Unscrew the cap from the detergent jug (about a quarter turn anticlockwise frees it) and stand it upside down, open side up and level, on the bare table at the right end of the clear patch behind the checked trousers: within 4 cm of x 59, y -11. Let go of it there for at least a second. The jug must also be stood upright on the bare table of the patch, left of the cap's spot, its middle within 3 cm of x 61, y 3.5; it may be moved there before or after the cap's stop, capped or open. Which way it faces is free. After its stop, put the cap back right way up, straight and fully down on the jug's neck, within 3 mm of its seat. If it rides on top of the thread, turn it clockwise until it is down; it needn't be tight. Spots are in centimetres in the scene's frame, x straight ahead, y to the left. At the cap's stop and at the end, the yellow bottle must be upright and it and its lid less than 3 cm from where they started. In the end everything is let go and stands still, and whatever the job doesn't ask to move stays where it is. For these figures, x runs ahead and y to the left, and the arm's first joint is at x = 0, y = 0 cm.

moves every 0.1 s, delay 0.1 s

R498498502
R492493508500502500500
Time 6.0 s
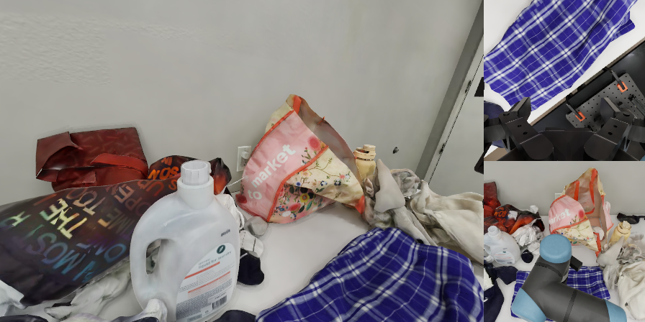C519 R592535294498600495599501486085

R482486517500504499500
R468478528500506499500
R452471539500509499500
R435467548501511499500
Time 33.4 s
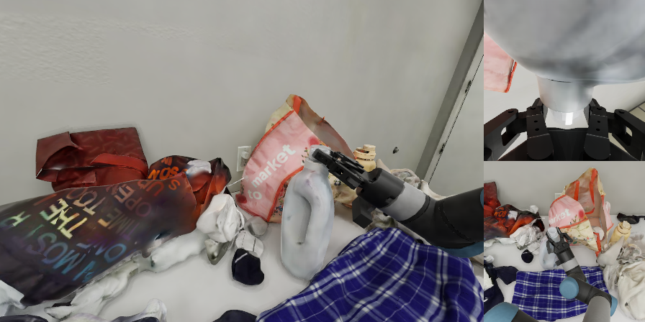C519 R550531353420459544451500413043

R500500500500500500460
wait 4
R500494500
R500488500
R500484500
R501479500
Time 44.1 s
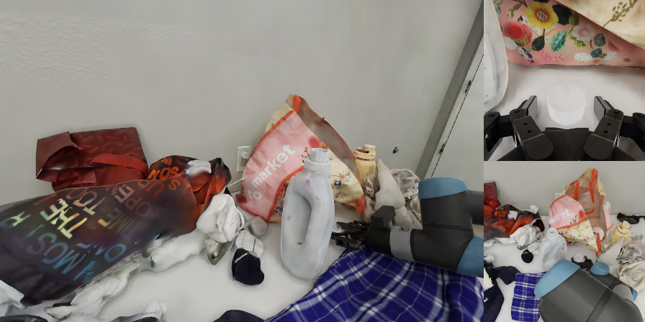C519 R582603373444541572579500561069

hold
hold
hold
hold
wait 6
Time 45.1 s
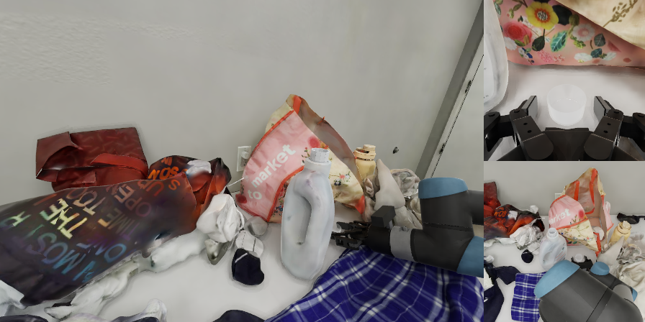C519 R582603373444541572579500561069

hold
hold
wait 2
R500500500500500500460
R500500500500500500460
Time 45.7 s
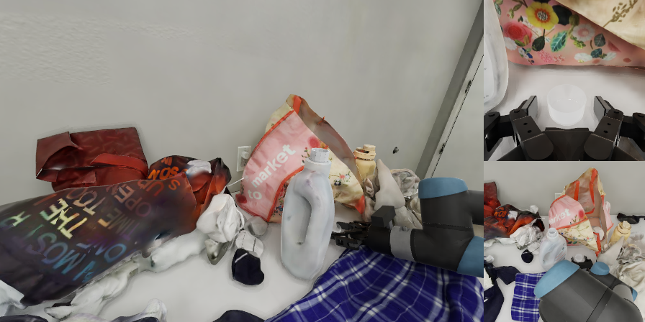C519 R582603373444541572579500561069

R500500500500500500460
hold
R500500500500500500460
R500500500500500500460
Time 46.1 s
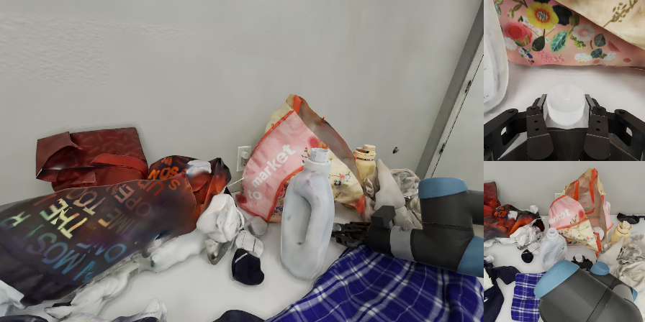C519 R582603373444541572579500561042

R500500500500500500460
R500500500500500500460
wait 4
R501495498
R503489496
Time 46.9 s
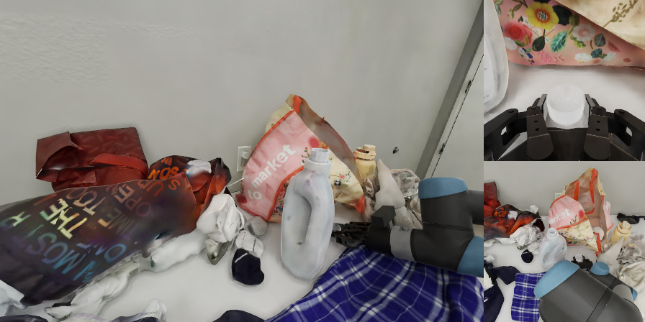C519 R582603373444541572579500561042

R504487495
R506486492
R507485489
R508486488
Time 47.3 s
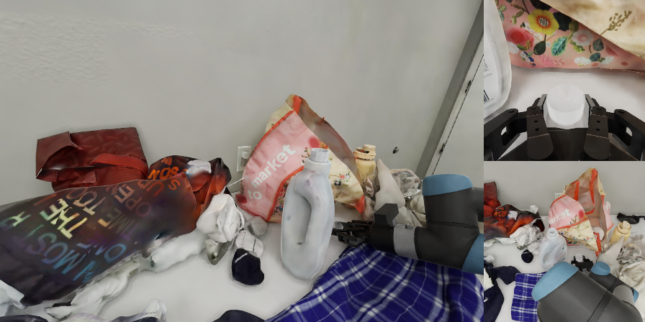C519 R583600371444541572579500561042

R509486486
R510485485
R509486486
R510486485
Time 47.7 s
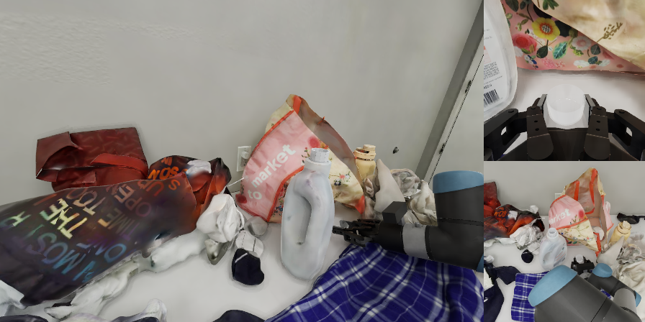C519 R585596368444541572579500561042

R510486485
R509486486
R507490489
R504493493
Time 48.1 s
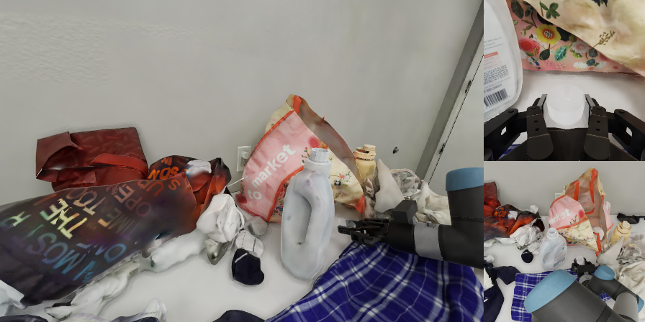C519 R587593365444541572579500561042

R503496496
R501498498
hold
hold
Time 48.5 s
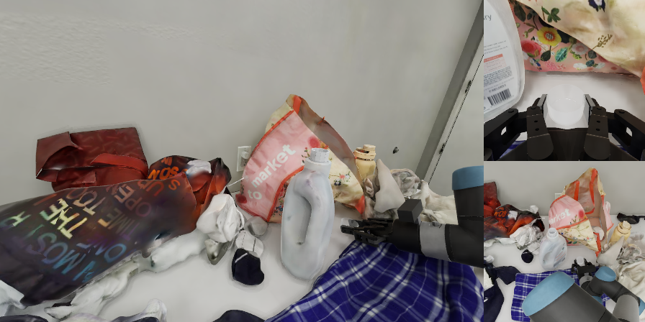C519 R588592364444541572579499561042

hold
R500498501502499499490
R499491503507497496490
R496479507516494492490
R493465510526491486490
R489450512537488480490
R485435512548486473490
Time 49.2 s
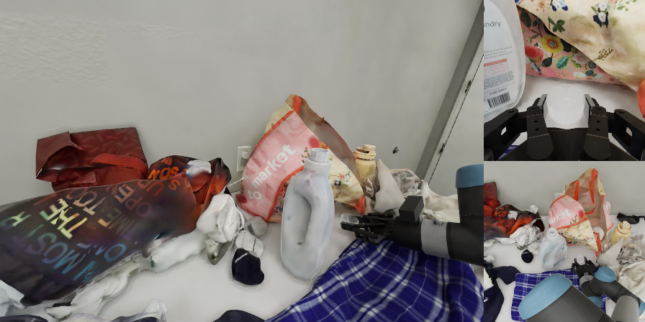C519 R587586365443534575575484564042

R481421510557484467490
R478410505564484462490
R474401499570485459490
R472395490575487456490
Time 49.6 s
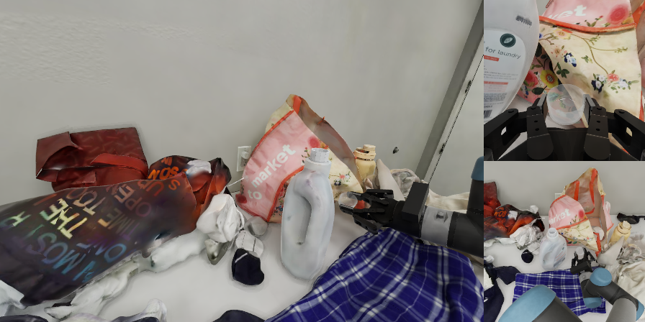C519 R583567368440513579556437553042

R469392481578489455490
R468392472580492455490
R467395464579495456490
R467402458577498459490
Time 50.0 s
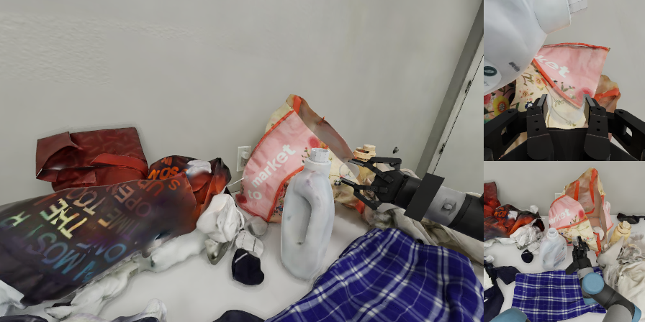C519 R576542364432486572522402502042

R469411454572500462490
R471422454566502467490
R475435456558502472490
R479449462548502478490
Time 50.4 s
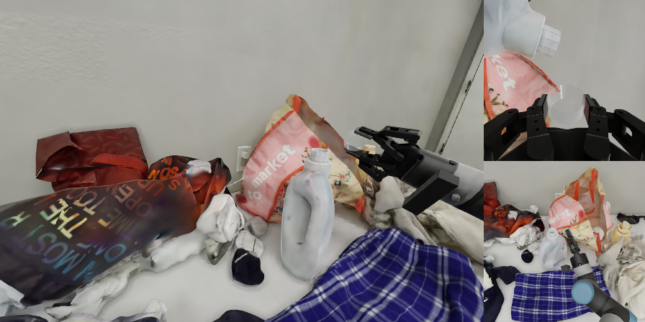C519 R569520354425469558493416446042

R485464471535502484490
R490477480522501490490
R494487488513501494490
R496493494507500497490
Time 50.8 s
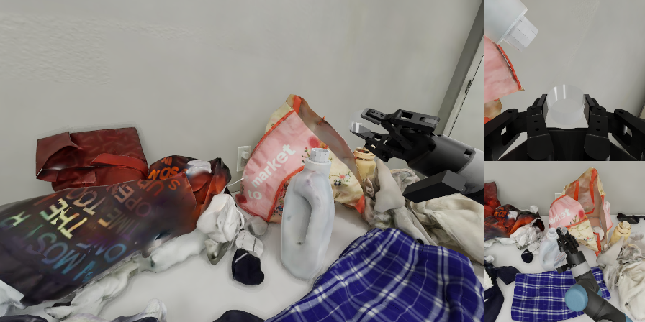C519 R566512347422463550482436425042

R497497497503500499490
R498499498
R498500499
hold
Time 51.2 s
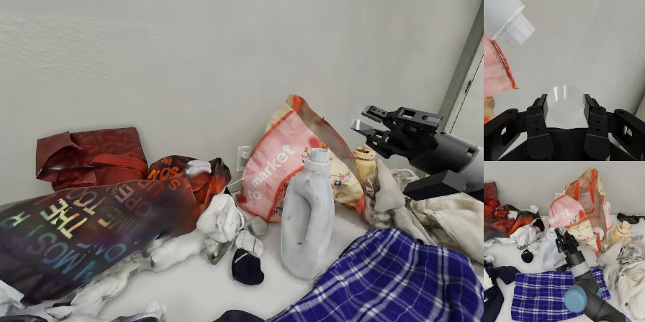C519 R566511346421463549482438424042

hold
hold
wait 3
R495503503503504497490
R490505505506508494490
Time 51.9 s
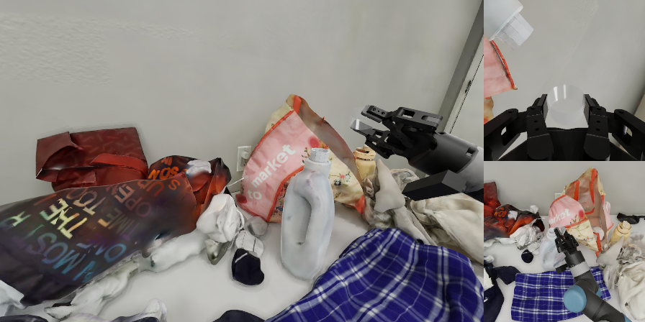C519 R565511346421463549482438423042

R487507506509511492490
R484508507511514490490
R482509508513517489490
R484507508512515490490
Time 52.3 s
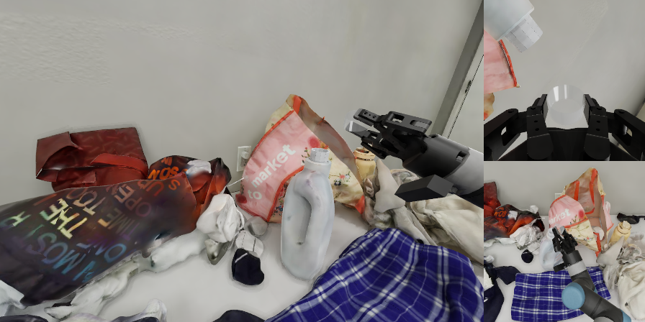C519 R562513347424464554470446421042

R484508508513517488490
R483508508515519487490
R483509508516521486490
R483509508518523485490
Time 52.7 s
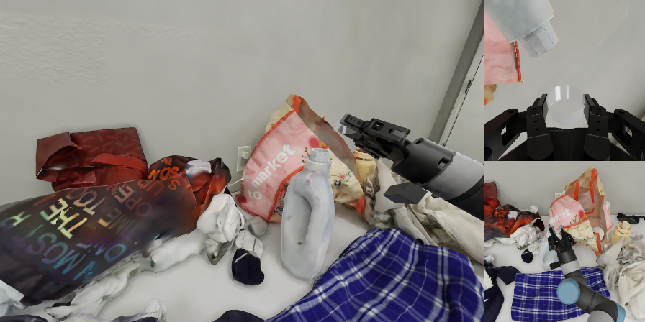C519 R558515349429464561454459421042

R485509508518523484490
R486509507518524484490
R488508507518524483490
R489508506518524484490
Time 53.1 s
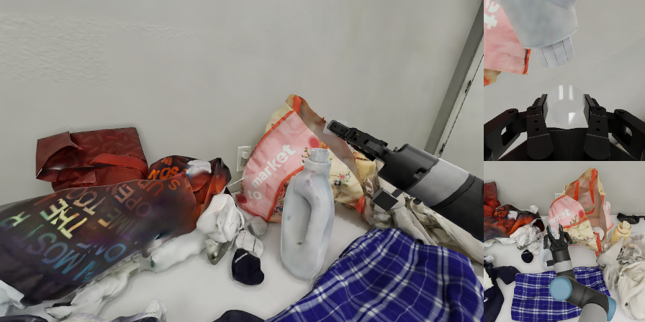C519 R555518351437463568435477428042

R489509506517522485490
R490510506516520486490
R492508504511514490490
R494510503508509493490
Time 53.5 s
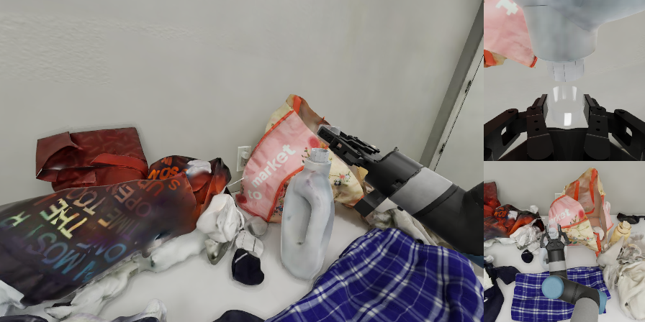C519 R552520352445460574421496439042

R495511502504505496490
R496512502502503498490
R497513501
R498512501
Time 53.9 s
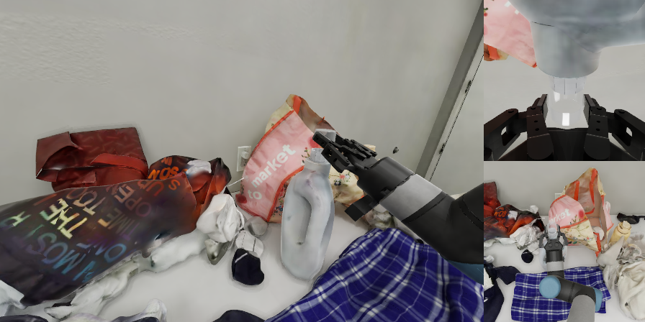C519 R551523353447459575418500442042

R499511501
R499511500
R500510500
R500510500
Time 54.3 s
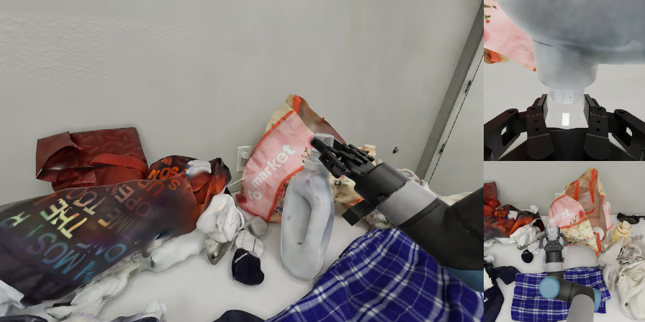C519 R551525353447459575418500443042

R500509500
R500508500
R500507500
R500506500
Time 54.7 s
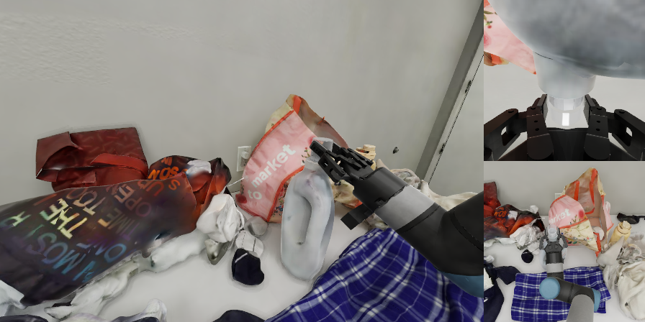C519 R551528353447459575418500443042

R500506500
R500505500
R500505500
R500505500
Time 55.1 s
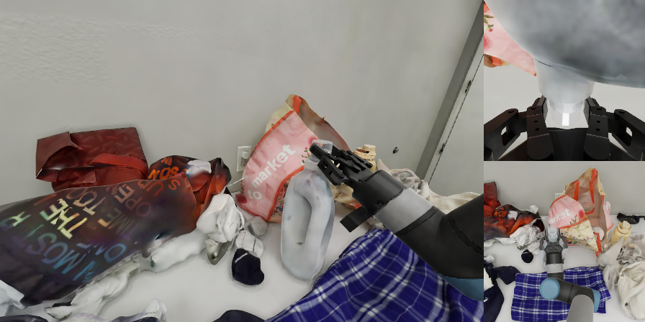C519 R551529353447459575418500443042

R500505500
R500504500
R500504500
R500504500
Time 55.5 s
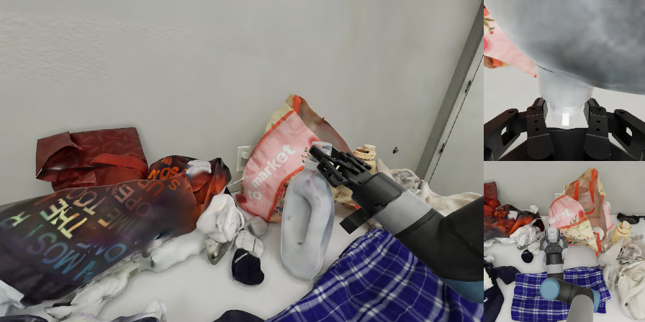C519 R551530353447459575418500443042

R500504500
R500504500
R500504500
R500504500
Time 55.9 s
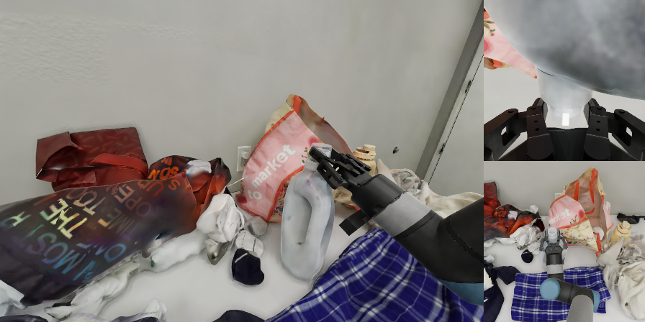C519 R551531353447459575418500443042

R500503500
R500502500500500500527
R500501500500500500527
R500501500500500500527
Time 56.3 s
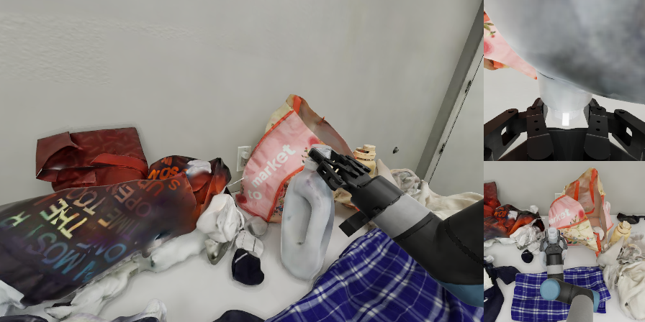C519 R551531353447459575418500443042

R500500500500500500527
R500500500500500500523
R500500500500500500509
hold
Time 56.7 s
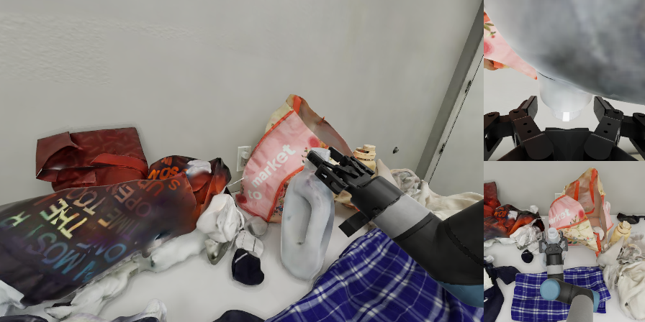C519 R551532353447459575418500443069

hold
hold
hold
hold
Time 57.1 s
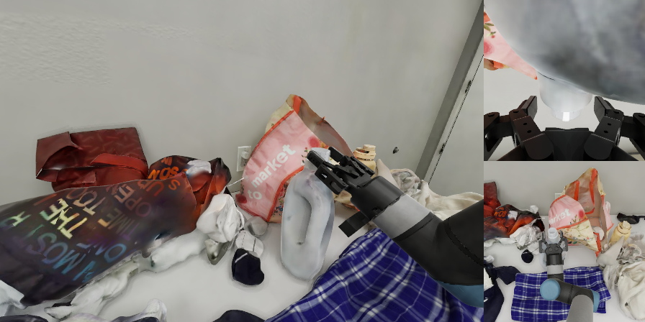C519 R551532353447459575418500443070

hold
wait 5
R502496496500500500515
R505492492500500500515
R507488489500500500515
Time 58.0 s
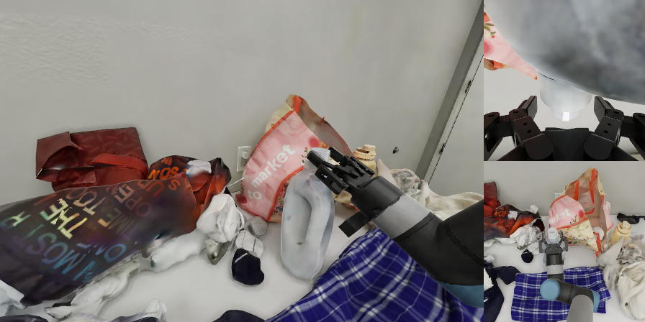C519 R551531352447459575418500443070

R509486488500500500515
R510485487
R511484486
R511483486
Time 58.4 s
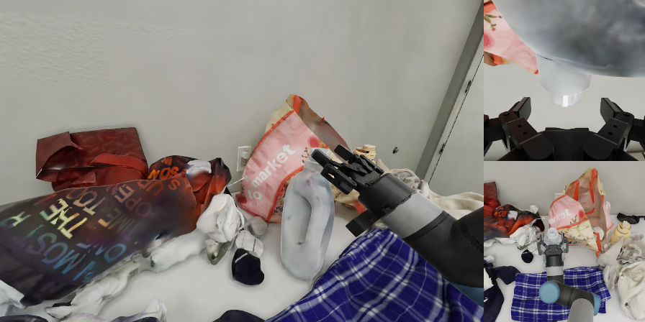C519 R553528349447459575418500443085

R511484486
R511483486
R511483486
R511483485
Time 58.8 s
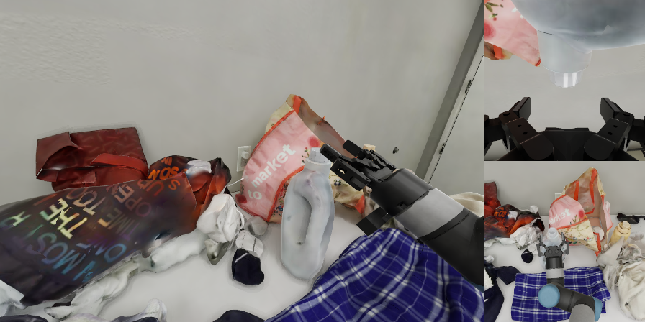C519 R555524346447459575418500443085

R511484486
R508488489
R506492493
R503495496
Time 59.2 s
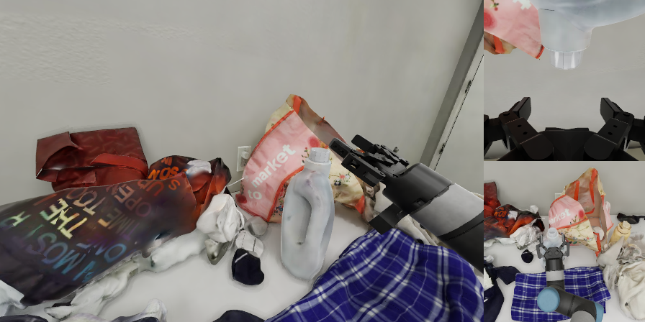C519 R557521343447459575418500443085

R502497498
R501498499
hold
hold
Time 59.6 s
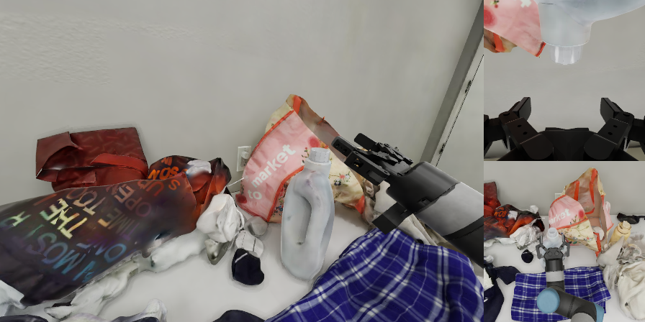C519 R558520342447459575418500443085

hold
hold
hold
hold
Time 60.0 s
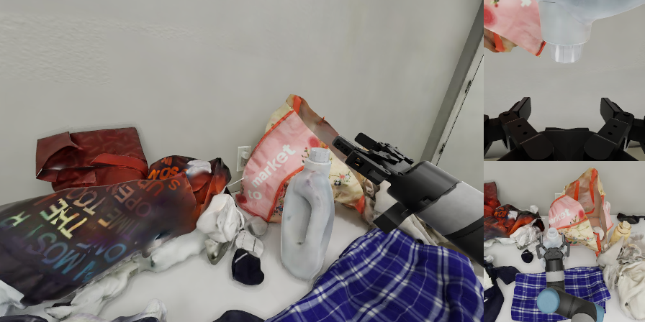C519 R558520342447459575418500443085

hold
hold
hold
hold
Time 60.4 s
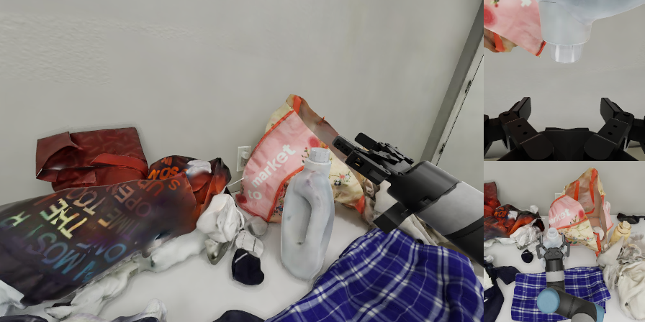C519 R558520342447459575418500443085

hold
hold
hold
hold
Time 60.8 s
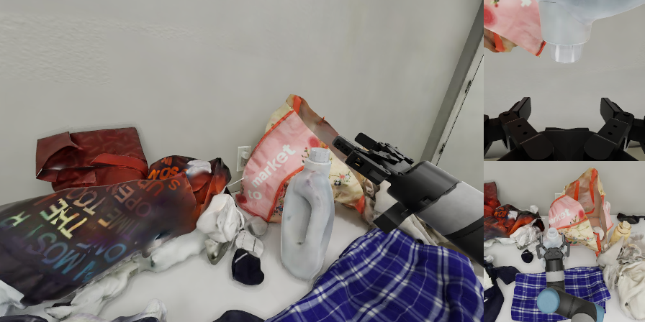C519 R558520342447459575418500443085

done
